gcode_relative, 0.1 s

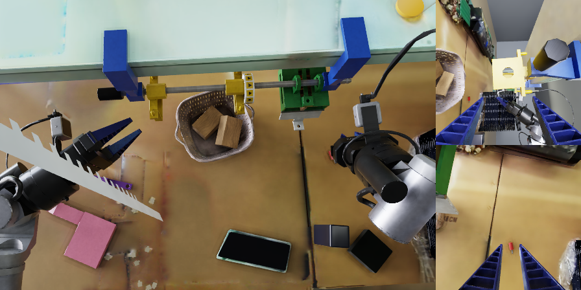R 450 -296 216, 61 -3 -79, 13 -98 13, 28. L 449 179 284, 64 -77 0, 0 0 100, 76. Camera 253 2 924, 24 0 -97, 0 -100 0

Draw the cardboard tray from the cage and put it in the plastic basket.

T1 G91 G1 X1.8 Y17.3 Z16.3 A1.5 B-3.3 C-0.7 S28.5
T2 G91 G1 X0.0 Y0.0 Z0.0 A0.0 B0.0 C0.0 S76.1
